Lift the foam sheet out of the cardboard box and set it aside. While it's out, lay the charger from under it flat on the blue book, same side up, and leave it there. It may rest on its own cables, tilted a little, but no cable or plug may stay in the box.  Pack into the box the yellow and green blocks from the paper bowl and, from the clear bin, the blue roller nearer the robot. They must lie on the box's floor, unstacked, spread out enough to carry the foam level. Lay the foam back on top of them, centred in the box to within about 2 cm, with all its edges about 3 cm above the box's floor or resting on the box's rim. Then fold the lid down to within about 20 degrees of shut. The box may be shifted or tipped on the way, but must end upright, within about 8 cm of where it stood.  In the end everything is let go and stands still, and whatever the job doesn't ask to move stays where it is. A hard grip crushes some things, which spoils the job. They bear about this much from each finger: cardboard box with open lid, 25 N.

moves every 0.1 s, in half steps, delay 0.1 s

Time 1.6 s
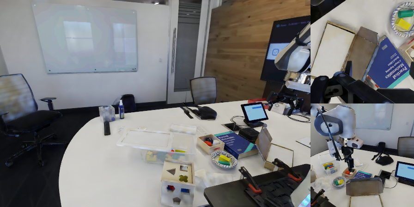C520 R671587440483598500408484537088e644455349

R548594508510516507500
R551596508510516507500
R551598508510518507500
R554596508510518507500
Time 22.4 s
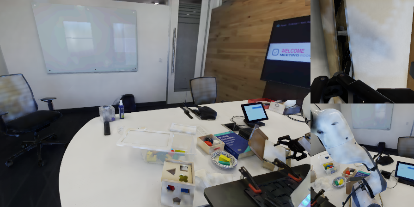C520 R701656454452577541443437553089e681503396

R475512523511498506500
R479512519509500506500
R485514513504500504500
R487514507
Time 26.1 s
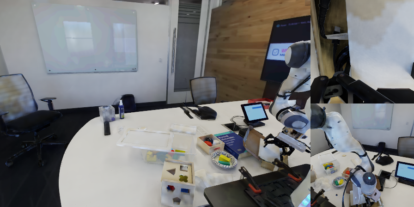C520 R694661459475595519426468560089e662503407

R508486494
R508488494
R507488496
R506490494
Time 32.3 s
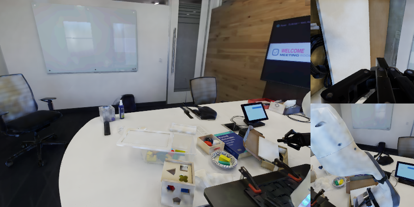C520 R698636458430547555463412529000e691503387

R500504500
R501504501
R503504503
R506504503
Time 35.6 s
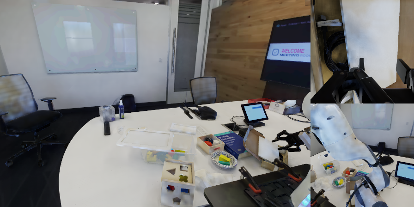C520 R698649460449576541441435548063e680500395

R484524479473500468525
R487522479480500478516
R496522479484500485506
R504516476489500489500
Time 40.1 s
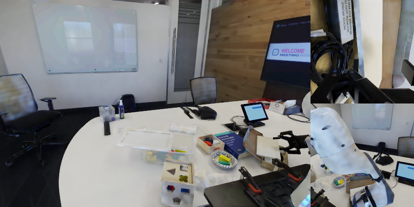C520 R695642458433550555462413532058e690504389

R500488506504494507483
R503496506501496504472
R503502506500496503480
R501502504500496503477
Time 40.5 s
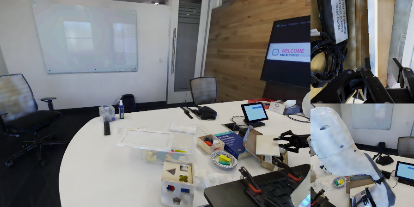C520 R695640458432548556463412531027e690504388

R501502504500496503486
R501502504500496503474
R504504504500498503485
R506504503500500503488
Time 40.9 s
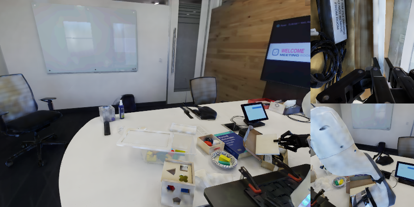C520 R695639459431547555463412529008e691504388

R504508501499500501493
R503508500496500501494
R499506501497500500494
R499504501497500500495
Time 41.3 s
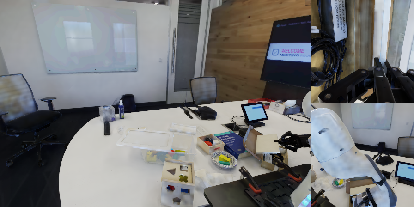C520 R696640459431546555464411529006e692505387

R497504500
R497504500
R497504500
R497504500
R497504500
R497504500
R497504500
R497504500
R499504501
R499504501
R500504500
R500504500
R500504500
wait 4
R517472491489498480495
R532438481476496462495
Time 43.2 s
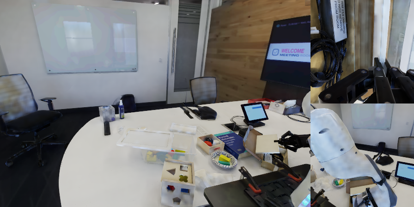C520 R696640459430547555464412529007e691504387

R568428488466496444495
R592418492458496434495
R620430503458496431495
R634448509460498430495
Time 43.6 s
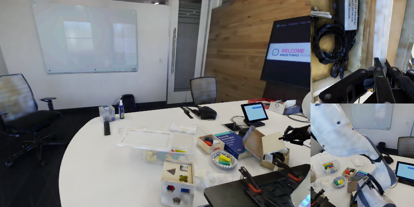C520 R705635460444571542441430541007e682495390

R643466511461496434495
R647480513463496435495
R651488517461494437495
R654494520461494437495
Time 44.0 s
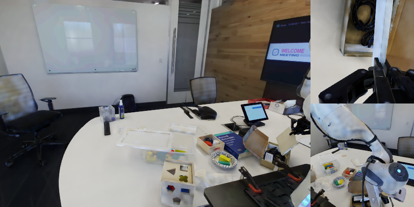C520 R728629465478595521419470551006e670492396

R637516517466496447495
R620536514471498455495
R586562501480498472495
R562580491487500485495
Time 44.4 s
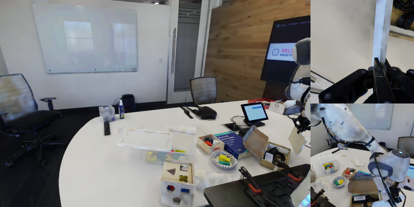C520 R741630469500600507414497551006e665498403

R545572483493500493495
R538556481
R534534483
R530520484
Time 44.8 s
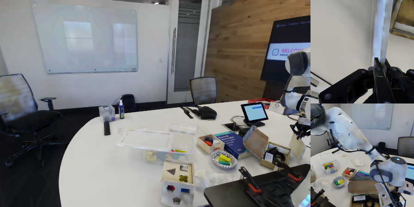C520 R745642469506600503413504550006e666508407

R528512486
R525514483
R524514481
R522512480
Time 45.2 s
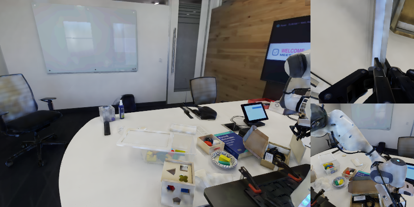C520 R745643470507600503413505550007e666510408

R522512480501504504495
R522512480501504504495
R522512480501504504495
R520512480501504504495
R518510481
R511506489
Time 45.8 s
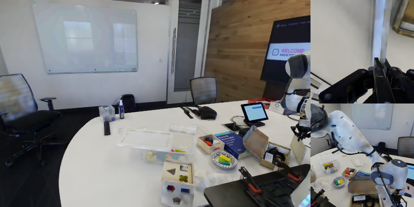C520 R748644469506600503414504551006e667510408

R506504491
R500504494
R497504494
R497504494
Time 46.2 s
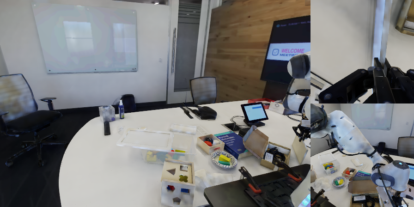C520 R749644468506600504415503552007e669511407

R497504494
R497504494
R497504494
R497504494
R497504494
R496504496
R496504496
R496504496499498501514
R496504496499498501506
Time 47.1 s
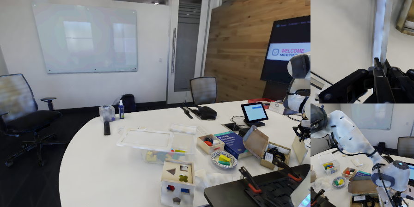C520 R749644468506600504415503552007e669511407

R496504496499498501505
R496502496
R497490506
R500480511
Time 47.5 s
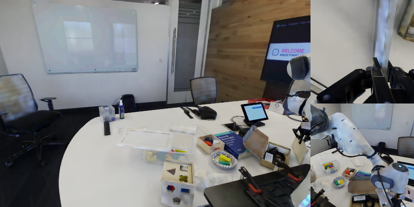C520 R748647466505600502414503551012e669512407

R500476514
R499480507
R496484501
R494490497
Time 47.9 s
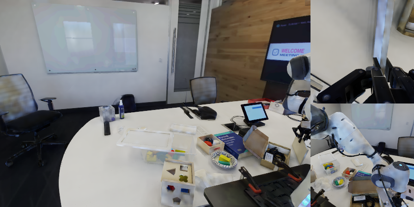C520 R749645468506600504414503551012e669512407

R494494494
R496498493499500501506
R497500492497500500506
R497502492
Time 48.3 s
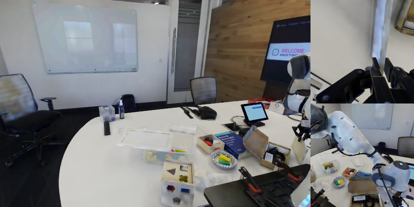C520 R748644469505600504414502551018e669511407

R499500493
R500500494
hold
hold
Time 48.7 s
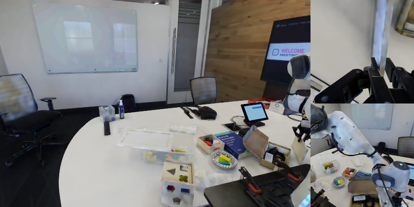C520 R748645468505600503414502551018e669511407

hold
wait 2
R500500500500500500509
R500500500500500500509
R501500499500500500506
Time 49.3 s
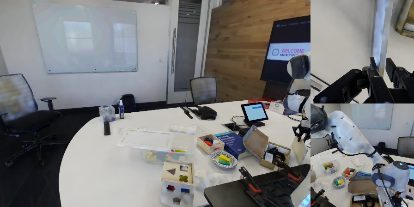C520 R748644468505600503414503551028e669511407

hold
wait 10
R500470500
R500440500
R486418497500502500475
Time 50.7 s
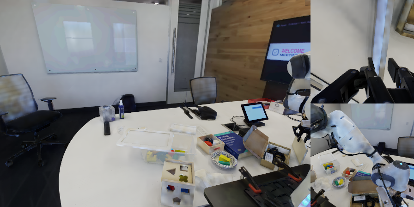C520 R749642468506600503414503550028e668508406

R467406493499504501475
R433430485497506503480
R408460480496508504490
R392486473496508504500
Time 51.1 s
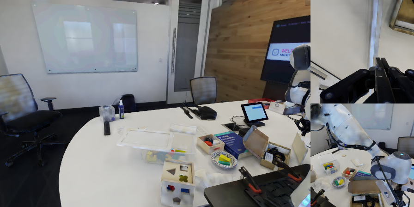C520 R746631468505600504414502551003e665501404

R392500470496508501500
R398502470497508500500
R404500473499510499498
R405502474500510497498
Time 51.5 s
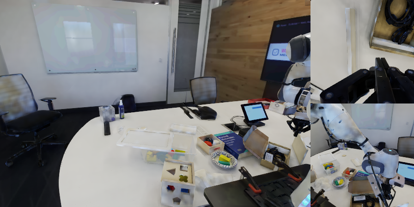C520 R727632464501600501416501554003e657493403

R406504475501510499498
R406508478501512499498
R409518481503512500498
R411526485503512500498
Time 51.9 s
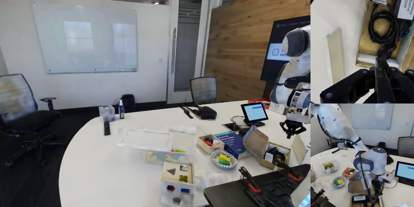C520 R715633460501600499417501556003e651489402

R418530487503512500498
R441524492504510499498
R453522496504510499498
R462520499504508499498
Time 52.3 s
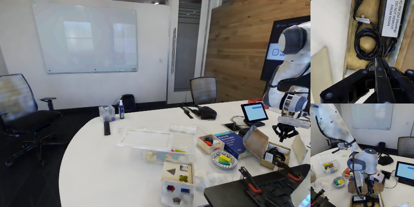C520 R702638457500600498419501558003e647488402

R467520502504508499498
R470518505506508497498
R475518506506508497498
R480516506506508497498
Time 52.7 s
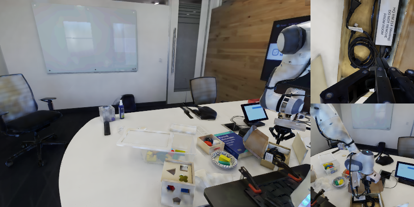C520 R697641456499600498420500559003e646488402

R483514506506508497498
R486514506503508497498
R487514507503506497498
R486516509503506497498
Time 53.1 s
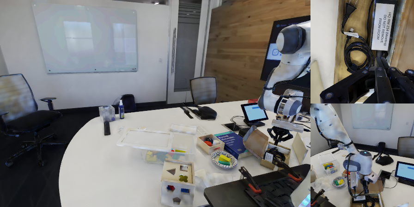C520 R695642455498600498420500560003e645488403

R490514510504506496498
R496512510504506496498
R502510510504506496498
R503510511504506496498
